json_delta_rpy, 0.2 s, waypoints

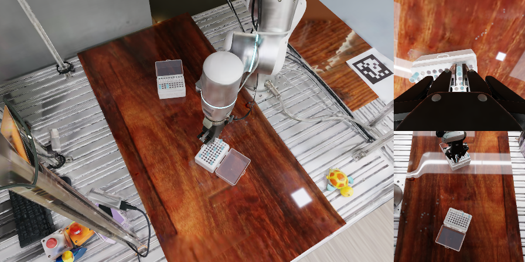R 361 199 73, -1 -1 -100, -95 -31 1, 9. Camera 633 541 1001, -23 -39 -89, -88 48 2

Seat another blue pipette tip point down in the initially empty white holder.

{"arm": {"position": {"x": 0.9, "y": 0.6, "z": 2.9}, "grip": 0.00}}
